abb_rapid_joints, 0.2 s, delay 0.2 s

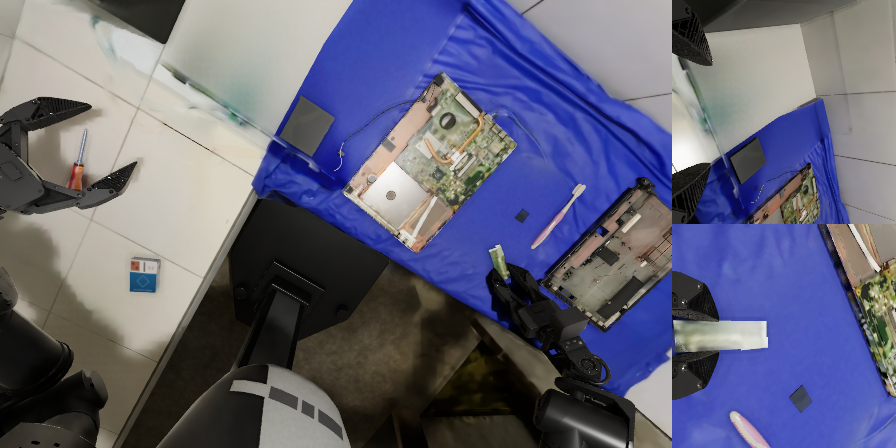R joints -2 -60 20 -94 -18 27 44, 406 -363 12, 30 40 -86, 81 -58 1, 28. L joints 32 9 60 -141 1 45 -77, 275 436 239, 75 -33 -58, -41 -91 -1, 92. Camera 433 153 709, -21 -14 -97, 54 -84 0
T_ROB_R: MoveAbsJ [-2.0,-59.8,20.1,-94.4,-17.7,27.3,44.4], vmax, fine, tool0;
T_ROB_R: g_MoveTo 28.1;
T_ROB_L: MoveAbsJ [32.2,8.5,59.8,-141.0,0.6,45.1,-77.5], vmax, fine, tool0;
T_ROB_L: g_MoveTo 92.4;

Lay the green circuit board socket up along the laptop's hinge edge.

T_ROB_R: MoveAbsJ [1.9,-65.4,14.7,-102.5,-23.0,32.3,43.8], vmax, fine, tool0;
T_ROB_R: g_MoveTo 0.0;
